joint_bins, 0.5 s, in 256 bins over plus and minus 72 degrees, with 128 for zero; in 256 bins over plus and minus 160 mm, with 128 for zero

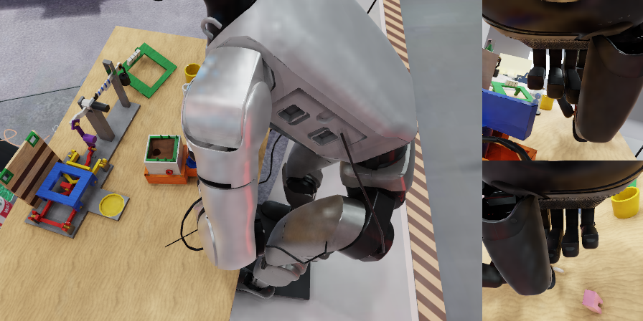R joints 25 -61 4 -28 -30 -2 -24, 56 -110 216, -26 55 -80, 96 23 -16, 14, tips 5 98 210, -9 157 198, -14 79 131, -32 79 122, -51 87 115. L joints -40 31 -51 18 81 -21 55, 59 -102 230, -40 -65 -64, -25 75 -61, 42, tips -54 -82 192, -71 -177 185, -50 -79 119, -66 -78 108, -83 -83 96. Camera -54 359 879, 8 -48 -87, -99 -17 0

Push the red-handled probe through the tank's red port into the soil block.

128 128 128 128 128 128 128 88 128 128 128 128 129 128 128 128 128 128 128 128 128 128 128 129 128 128 128 129 129 129 0 125 114 131 129 144 128 128 128 128 128 128 128 128 128 128
